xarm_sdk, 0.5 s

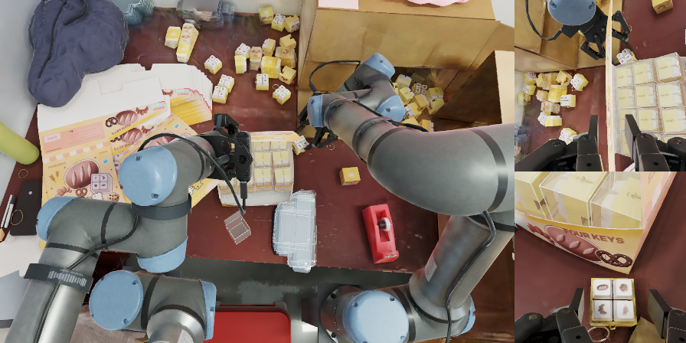R 492 -129 42, -35 54 -77, 84 54 0, 58. L 340 39 311, 57 -35 -74, -81 -10 -58, 25. Camera 20 -16 968, 36 2 -93, 8 -100 1
right.set_servo_cartesian([491.6, -128.9, 41.6, 179.9, -40.0, 122.8])
right.set_gripper_position(562)
left.set_servo_cartesian([340.2, 38.7, 311.2, -141.9, -20.0, -97.9])
left.set_gripper_position(247)

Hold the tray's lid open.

right.set_servo_cartesian([490.0, -126.8, 32.1, 180.2, -40.1, 122.6])
right.set_gripper_position(560)
left.set_gripper_position(250)
